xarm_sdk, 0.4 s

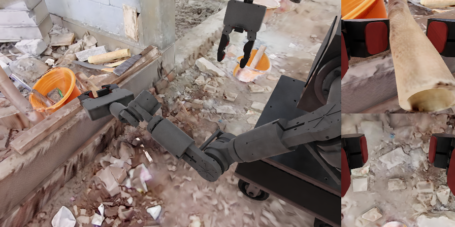R 438 -273 373, -1 24 -97, 100 7 0, 106. L 872 290 348, 83 -38 -41, -44 -90 -4, 19. Camera 135 823 1058, 37 -61 -70, -84 -54 2
right.set_servo_cartesian([437.9, -273.2, 373.0, 179.9, -13.9, 93.9])
right.set_gripper_position(849)
left.set_servo_cartesian([872.3, 290.3, 347.7, -174.1, -65.7, -31.4])
left.set_gripper_position(153)

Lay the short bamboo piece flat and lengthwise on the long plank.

right.set_servo_cartesian([436.9, -276.2, 372.0, 180.0, -14.0, 93.8])
left.set_servo_cartesian([872.4, 290.3, 343.5, -173.9, -65.6, -31.6])
left.set_gripper_position(79)
